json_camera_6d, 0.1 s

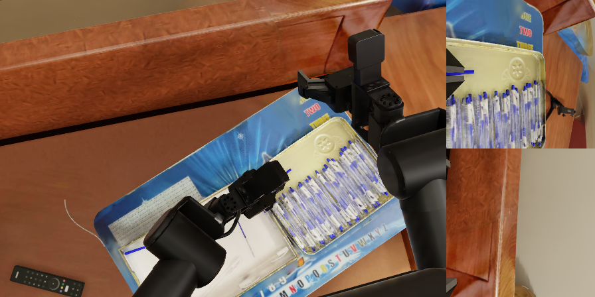R 193 -164 805, -29 -60 74, 94 -34 9, 107. L 118 65 900, 63 -25 73, 54 82 -19, 4. Camera 934, 0 -23 -97
{"right": {"position": [0.193, -0.164, 0.805], "rotation": [-0.202, -0.722, -0.662, 0.936, -0.341, 0.087], "gripper": 0.107}, "left": {"position": [0.118, 0.065, 0.900], "rotation": [0.551, -0.518, -0.655, 0.545, 0.817, -0.187], "gripper": 0.004}}

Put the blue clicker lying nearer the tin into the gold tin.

{"right": {"position": [0.193, -0.164, 0.805], "rotation": [-0.202, -0.722, -0.662, 0.936, -0.341, 0.087], "gripper": 0.107}, "left": {"position": [0.118, 0.068, 0.908], "rotation": [0.557, -0.513, -0.654, 0.540, 0.821, -0.184], "gripper": 0.000}}
